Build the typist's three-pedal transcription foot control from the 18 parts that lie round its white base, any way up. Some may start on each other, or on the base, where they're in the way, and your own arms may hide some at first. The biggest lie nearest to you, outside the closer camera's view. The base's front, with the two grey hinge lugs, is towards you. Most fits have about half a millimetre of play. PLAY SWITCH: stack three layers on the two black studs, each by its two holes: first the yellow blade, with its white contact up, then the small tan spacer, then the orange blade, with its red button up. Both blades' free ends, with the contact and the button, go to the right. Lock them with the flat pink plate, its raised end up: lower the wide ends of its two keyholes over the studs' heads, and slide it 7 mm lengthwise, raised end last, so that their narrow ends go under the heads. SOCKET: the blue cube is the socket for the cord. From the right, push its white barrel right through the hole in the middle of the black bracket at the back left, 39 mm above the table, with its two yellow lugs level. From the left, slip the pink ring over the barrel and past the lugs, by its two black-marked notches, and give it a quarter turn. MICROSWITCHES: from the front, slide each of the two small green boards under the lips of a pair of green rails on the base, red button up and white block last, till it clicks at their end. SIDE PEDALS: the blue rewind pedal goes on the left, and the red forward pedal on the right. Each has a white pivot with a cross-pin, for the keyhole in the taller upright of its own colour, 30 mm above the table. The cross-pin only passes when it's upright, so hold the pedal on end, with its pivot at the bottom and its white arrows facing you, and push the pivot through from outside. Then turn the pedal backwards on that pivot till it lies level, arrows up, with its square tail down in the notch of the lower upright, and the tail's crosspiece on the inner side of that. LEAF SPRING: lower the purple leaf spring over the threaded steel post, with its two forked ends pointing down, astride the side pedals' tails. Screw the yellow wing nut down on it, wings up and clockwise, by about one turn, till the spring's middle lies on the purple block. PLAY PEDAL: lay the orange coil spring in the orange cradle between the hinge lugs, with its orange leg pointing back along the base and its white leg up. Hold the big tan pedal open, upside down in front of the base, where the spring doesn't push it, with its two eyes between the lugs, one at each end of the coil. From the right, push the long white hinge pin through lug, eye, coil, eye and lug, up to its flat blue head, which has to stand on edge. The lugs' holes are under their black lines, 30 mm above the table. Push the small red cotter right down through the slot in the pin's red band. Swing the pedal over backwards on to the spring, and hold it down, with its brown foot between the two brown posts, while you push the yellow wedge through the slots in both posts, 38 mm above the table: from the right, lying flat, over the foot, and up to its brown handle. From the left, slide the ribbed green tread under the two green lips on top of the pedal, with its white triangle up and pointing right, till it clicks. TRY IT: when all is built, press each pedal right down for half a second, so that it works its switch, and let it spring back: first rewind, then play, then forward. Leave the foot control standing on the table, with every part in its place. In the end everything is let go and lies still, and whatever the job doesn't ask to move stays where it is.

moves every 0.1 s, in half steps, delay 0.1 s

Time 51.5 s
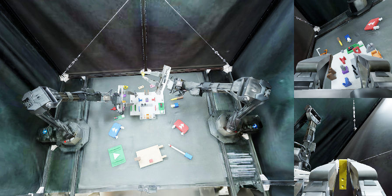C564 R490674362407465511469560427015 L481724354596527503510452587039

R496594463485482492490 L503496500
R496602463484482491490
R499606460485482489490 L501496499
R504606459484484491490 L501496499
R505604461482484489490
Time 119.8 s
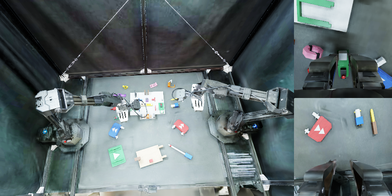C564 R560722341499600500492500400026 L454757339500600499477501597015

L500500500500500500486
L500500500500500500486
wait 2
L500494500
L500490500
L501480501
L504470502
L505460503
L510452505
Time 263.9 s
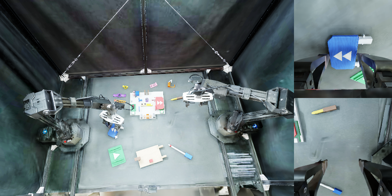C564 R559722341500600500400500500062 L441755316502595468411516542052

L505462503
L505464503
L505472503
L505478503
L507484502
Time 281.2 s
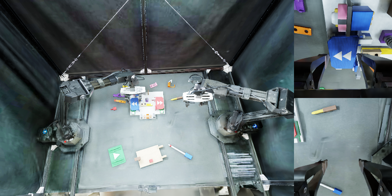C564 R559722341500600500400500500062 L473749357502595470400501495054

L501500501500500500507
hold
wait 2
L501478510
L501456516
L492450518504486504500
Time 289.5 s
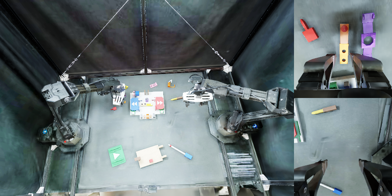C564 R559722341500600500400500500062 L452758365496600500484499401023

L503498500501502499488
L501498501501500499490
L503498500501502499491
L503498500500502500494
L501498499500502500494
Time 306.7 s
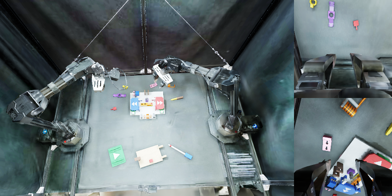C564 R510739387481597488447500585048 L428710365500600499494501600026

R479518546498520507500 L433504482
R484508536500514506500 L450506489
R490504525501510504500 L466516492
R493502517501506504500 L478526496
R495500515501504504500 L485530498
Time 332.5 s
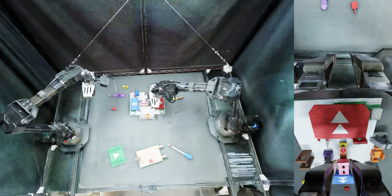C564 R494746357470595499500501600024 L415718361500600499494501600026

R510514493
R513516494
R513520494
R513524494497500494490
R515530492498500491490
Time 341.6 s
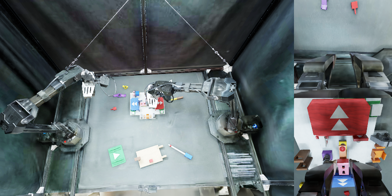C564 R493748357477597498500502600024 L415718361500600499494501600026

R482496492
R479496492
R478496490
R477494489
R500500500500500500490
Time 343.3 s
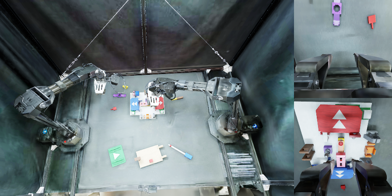C564 R496737356479598497493501600033 L425734374499600498499502600041

R544460493504480496500 L534538523503506497500
R559462488506472495500 L535550525503506497500
R557462489506474495500 L536548522501506499500
R563464489505474493500 L528540513503506500500
R572464487506468492500 L522532504504506499500
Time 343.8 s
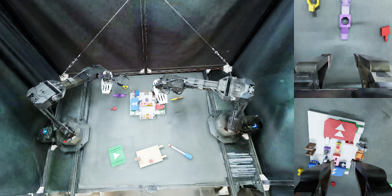C564 R505728354481598498476498597033 L431745379499600498502502600041

R562470488505474493500 L517524501
R564472488505474493500 L512520495
R572474484505468490500 L507520493
R564478488503472492500 L506516492
R567478488503472492500 L505508493
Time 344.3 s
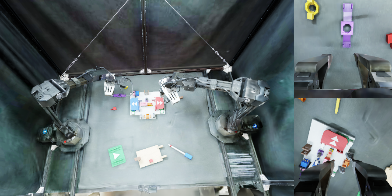C564 R518721350486599498454495589033 L434750380500600500504500600041

R573480486505470490500 L502502493
R564484488503474492500 L503502495
R567486485503472492500 L502502496
R576488483503468489500 L502500496
R566490487502474490500 L503500495
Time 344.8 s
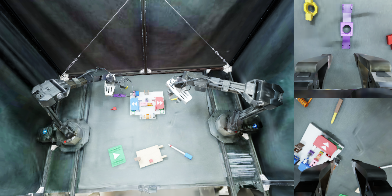C564 R533715347490599499433494574033 L434751379500600500504500600041

R567494485502474490500 L502500496
R576494483503468489500 L503500495
R566496487502474490500 L503500495
R567504485501474489500 L503500495
R569510487501472489500 L502500496
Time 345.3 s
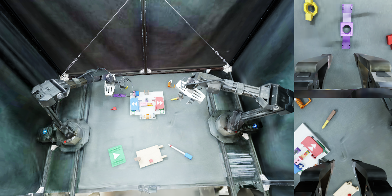C564 R546712343494600499420495559033 L434751379500600500504500600041

R566510487501474489500 L502500496
R549524491500480492500 L503500495
R533534495500488492500 L503500495
R524538497500492492500 L503500495
R519534497499492493500 L502500496
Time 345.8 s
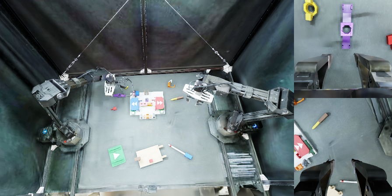C564 R556714341497600500411498546033 L434751379500600500504500600041

R514528498500494494500 L502500496
R510526499500496494500 L503500495
R508526500 L502500496
R507528499497498494500 L503500495
R506528500 L503500495
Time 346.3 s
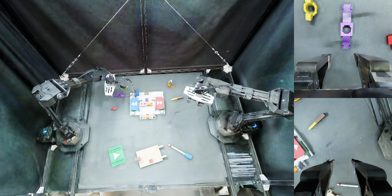C564 R558718341498600500410498544033 L434751379500600500504500600041

R506524500497498494500 L502500496
R504518502500498494500 L503500495
R506516500499498493500 L503500495
R506514500499500493500 L503500495
R504514499499500493500 L503500495
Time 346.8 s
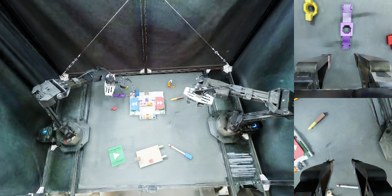C564 R558720341497600501410497544033 L434751379500600500504500600041

R506514500499498493500 L503500495
R506514497499498493500 L503500495
R506514497497498494500 L502500496
R504514499497498494500 L503500495
R504512499499498493500 L503500495
R506512500499500493500 L502500496
R506512500499500493500 L503500495
R504512499499498493500 L503500495
R506512500499498493500 L503500495
R504512499497498494500 L502500496
R504512499497498494500 L502500496
R504512499499500493500 L503500495
R506512500499500493500 L503500495
R504512499499498493500 L503500495
R504512499499498493500 L503500495
R506512497497498494500 L502500496
R504512499497498494500 L503500495
R504512499499498493500 L503500495
R506512500499500493500 L503500495
R504512499499498493500 L503500495
R504512499499498493500 L503500495
R506512500499498493500 L505504490
R506512497497498494500 L508508488497502500500
R504512499497498494500 L509510486
R504512499497500494500 L506508489
R506512500499500493500 L506508492
R506512500499500493500 L506512492
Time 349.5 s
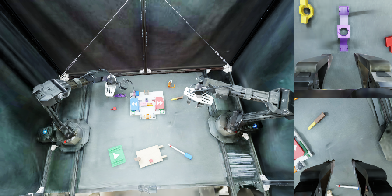C564 R558720341497600501410497544033 L435752378499600499505501600041

R506512500499498493500 L503516495
R504512499499498493500 L503518495
R504512499499500493500 L502512496
R504512499499498493500 L502512496
R506512497497498494500 L502516496
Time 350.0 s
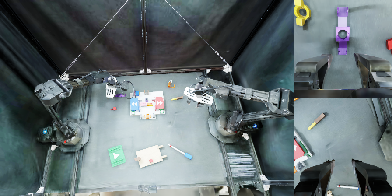C564 R558720341497600501410497544033 L435755377499600499505501600041

R506512497497498494500 L502512496
R504512499499498493500 L502510496
R506512500499498493500 L502508496
R504512499499498493500 L502508496
R504512499499498493500 L500508497
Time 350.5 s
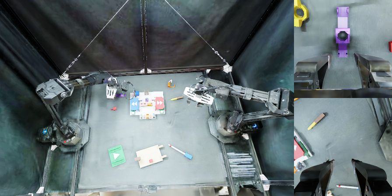C564 R558720341497600501410497544033 L435758377499600499505501600041

R504512499497500494500 L500508497
R504512499497498494500 L500500500
R504512499499498493500 L500500500
R506512500499500493500
R504512499499498493500
R504512499499498493500 L500502500
R504512499497498494500 L500504500
R504512499497498494500 L500504500500500500460
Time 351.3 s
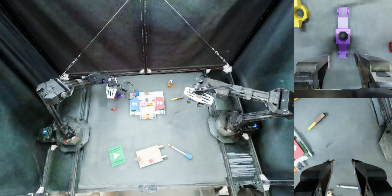C564 R558720341497600501410497544033 L435758378500600499505501600041

R504512499499498493500 L500504500500500500460
R506512500499500493500 L500504497499500501473
R506512500499500493500 L499502496499500501484
R504512499499498493500 L499502496499500501484
R504512499497498494500 L499504496499500501484
R506512497497498494500 L499504496
R504512499499500493500 L499504496
R506512500499500493500 L499498496
R504512499499498493500 L499494496
R504512499499498493500 L499484496
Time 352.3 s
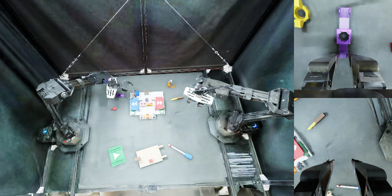C564 R558720341497600501410497544033 L436758378500600499505501600017

R504512499497498494500 L501474499
R504512499497498494500 L503464500
R504512499499498493500 L505454503
R506512500499500493500 L508454506504500496490
R506512500499500493500 L508458506504500496490
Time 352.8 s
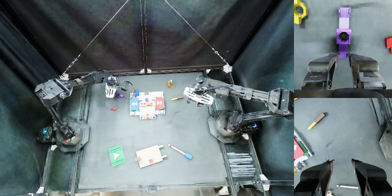C564 R558720341497600501410497544033 L434754377498600497505503600017

R504512499499498493500 L507466505
R504512499497498494500 L507470505
R504512499497500494500 L507478505
R504512499499500493500 L508480506504500496490
R506512500499500493500 L508482506
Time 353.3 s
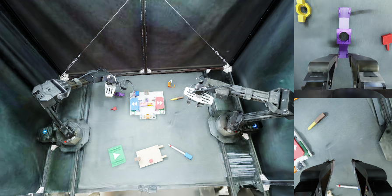C564 R558720341497600501410497544033 L434751377498600497505503600017

R506512500499498493500 L508482506
R504512499499498493500 L508482506
R504512499499498493500 L508484506
R506512497497498494500 L508484506
R504512499497498494500 L507488505
R504512499499498493500 L505488503
R506512500499500493500 L505488503
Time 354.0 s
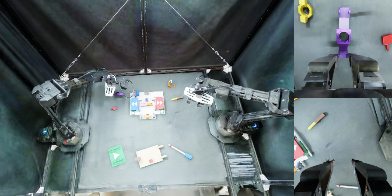C564 R558720341497600501410497544033 L435750377498600498505502600017

R504512499499498493500 L505492503
R504512499499498493500 L504494502
R504512499497498494500 L503496500
R504512499497498494500 L503496500
R504512499499500493500 L503496500
R506512500499500493500 L503496500
R504512499499498493500 L503494500
R504512499499498493500 L503496500
R504512499497498494500 L503496500
R506512497497498494500 L503496500
R504512499499498493500 L503496500
R506514500499500493500
R506512500499500493500
R504512499499498493500
R504512499497498494500
R504512499497498494500
R504512499499500493500
R506512500499500493500
R506512500499498493500
R489520518507496502500 L522490494495496491490
R474530534514496509500 L542480487488490484490
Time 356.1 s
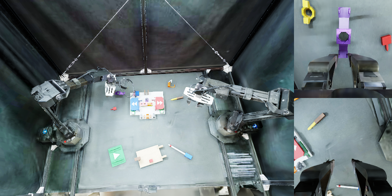C564 R557720341496600501410496544033 L436749377500600499504501600017

R462534547520492517514 L558474475481488479490
R457534554523490517514 L567472467477488477490
R468528542519492512508 L554480470480492483490
R468526542520492514500 L556482466476492482490
R464524543523490517500 L560486460470492481490
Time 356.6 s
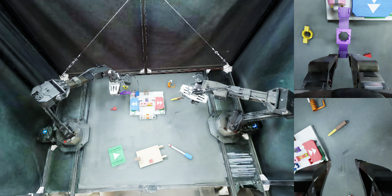C564 R549723350481597516411476538047 L448742372516598487496514599017

R470522535516490512500 L549492467475494484490
R468520534518488514500 L550488466475496484490
R465518536522488515500 L556484461470496481490
R473516530518490511500 L546490467474498486490
R472514525516488512500 L550484466474498486490
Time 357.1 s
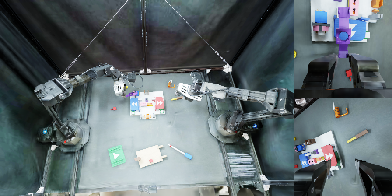C564 R540724358464588529414456526047 L460738365530591470494533594017

R466512528520484517500 L556476463471496483490
R472512522516486512500 L547480469475498484490
R471508518518486514500 L548476470474498483490
R469508517520484514500 L554468468471496480490
R474508513516486512500 L545474473477498483490
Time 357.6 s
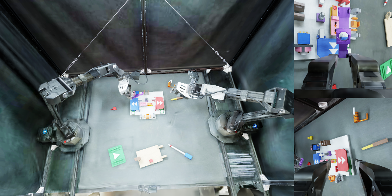C564 R532722363447576538421440509047 L472730357544578454496552585017

R473506508516484512500 L547468474476500482490
R470504505519482515500 L551460473472500477490
R477506504516484512500 L542468478477500480490
R476504500515482514500 L542462478476500479490
R472500496517480517500 L549454477470500476490
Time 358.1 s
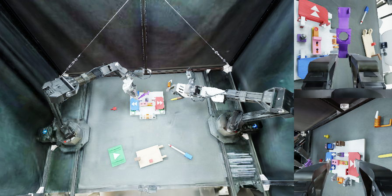C564 R526719364434563540429429494047 L481722353554563444502565576017

R478504496513484512500 L538464482477500480490
R477500489515482514500 L538460482474500480490
R476498482516478518500 L543452483470500476490
R475492474518474524500 L543462483463502474490
R475488469518472524500 L542474484463502474490
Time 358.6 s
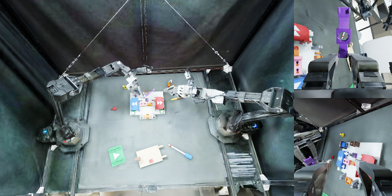C564 R521715362419545537444421475047 L490712349563542434513578561017

R478486461517470525500 L527506492474500483490
R480488456517470525500 L516530497486500491490
R478490455514472522500 L507536499493500495490
R477494459512476519500 L501532499
R479498465509478516500 L499524499
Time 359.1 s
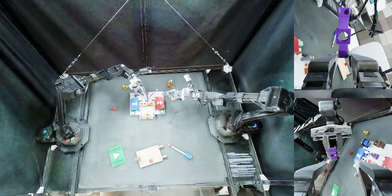C564 R516708354405521524470416455047 L495713347566527429521584551017

R477508477505486509500 L497520497
R478516487501492501500 L499514499
R479520495 L499512499
R476514497 L499512499
R479510497 L499510499
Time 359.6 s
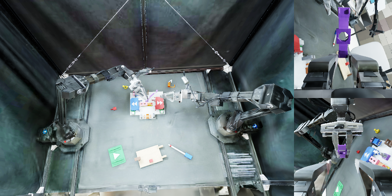C564 R512707351403515517478416451047 L495715347566526429521584550017

R479510497 L499510499
R477510499 L499510499
R479510497 L499510499
R485510498 L499508499
R489510497 L499506499
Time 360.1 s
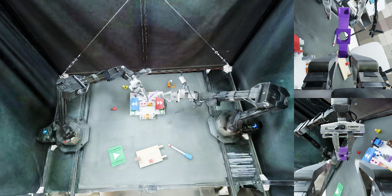C564 R509708351403515517478416451047 L495716347566526429521584550017

R492510497
R493508495
R493508495
R493508495
R493508495
R493508495
R493510495
R492508497
R493508495
R493508495
R493508495
R493508495
R493508495
R493510495
R496508498
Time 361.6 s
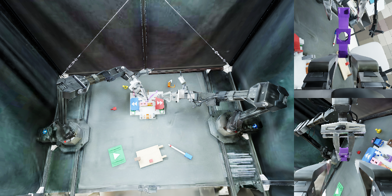C564 R508708351403515517478416451047 L495716347566525429521584549017

R497504497
hold
hold
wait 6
R494500503
R488502505500498500500
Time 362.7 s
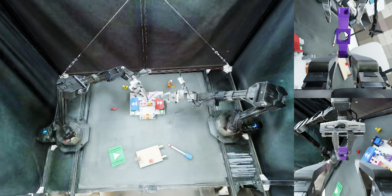C564 R508709351403516516478416450047 L495716347566525429521584549017

R484502503499496501500
R486504505497496500500
R487500506
R487502509
R487502509
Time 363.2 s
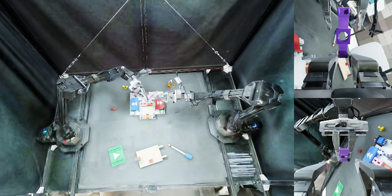C564 R504710351402516513480416450047 L495716347566525429521584549017

R487502509
R487504506
R486504505
R487502501
R490502501
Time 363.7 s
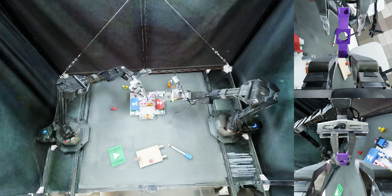C564 R501710352402516514479416451047 L495716347566525429521584549017

R493502501
R496500501
R499500501
hold
hold
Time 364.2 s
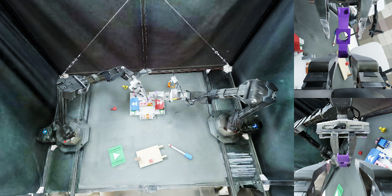C564 R500711352402516514479416451047 L495716347566525429521584549017

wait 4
R501498501500500500460
R500498500500500500460
R500498500500500500467
R501498501500500500477
R501498501499500501477
